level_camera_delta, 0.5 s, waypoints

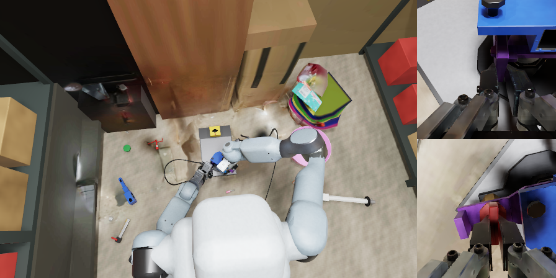R 96 1407 333, 1 100 0, -73 0 68, 8. L 5 1447 365, 42 63 65, 84 0 -54, 9. Camera 1493, -1 94 34, 100 1 0

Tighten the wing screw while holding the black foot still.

R500500500500542500492 L500500500500500500491
